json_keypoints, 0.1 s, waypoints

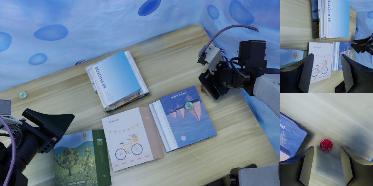R 322 -314 35, 53 31 -79, 50 -87 0, 52. L 336 145 177, 66 -56 -50, 1 -66 75, 54. Camera 149 -2 762, 30 -11 -95, -38 -93 -1
{"right": {"points": [258.3, -351.1, 130.1, 304.1, -283.2, 35.4, 339.9, -345.4, 35.3]}, "left": {"points": [257.0, 212.0, 237.3, 336.4, 120.5, 204.5, 335.6, 169.2, 149.3]}}

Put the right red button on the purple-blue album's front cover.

{"right": {"points": [257.3, -350.2, 129.8, 302.6, -282.5, 34.7, 338.1, -345.0, 34.3]}, "left": {"points": [256.3, 211.0, 237.8, 335.8, 119.3, 205.1, 335.1, 168.8, 149.4]}}
